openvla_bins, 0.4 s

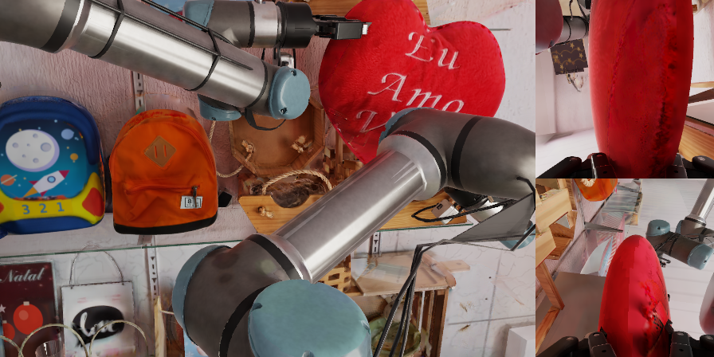R 306 -73 919, -75 -63 -22, 1 32 -95, 52. L 178 -271 816, 97 -6 24, -24 -41 88, 45. Camera 432, 0 -95 -30

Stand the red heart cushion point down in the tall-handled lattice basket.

136 136 133 128 128 128 224 128 128 129 128 128 128 16
